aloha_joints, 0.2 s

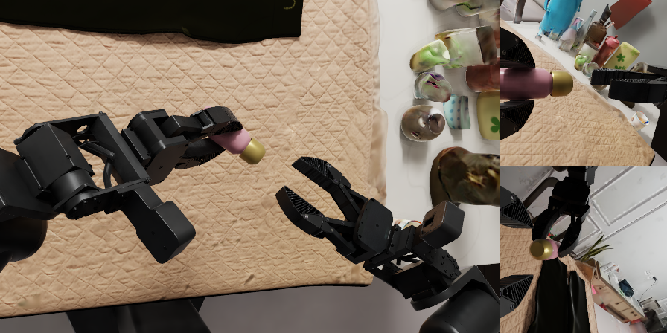R joints 60 -29 -11 -147 -40 20 30, 228 -93 294, 56 78 -27, 63 -61 -48, 56. L joints 10 41 -19 -126 -23 -16 -52, 289 5 266, 15 -85 -50, -68 27 -68, 38. Camera 301 205 870, -9 -37 -92, 4 -93 37
[0.173, 0.715, -0.331, -2.204, -0.405, -0.278, -0.912, 0.36, 1.048, -0.509, -0.197, -2.566, -0.693, 0.349, 0.521, 0.53]

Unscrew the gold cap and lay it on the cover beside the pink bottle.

[0.186, 0.709, -0.324, -2.214, -0.406, -0.283, -0.898, 0.21, 1.039, -0.517, -0.180, -2.566, -0.691, 0.348, 0.513, 0.53]
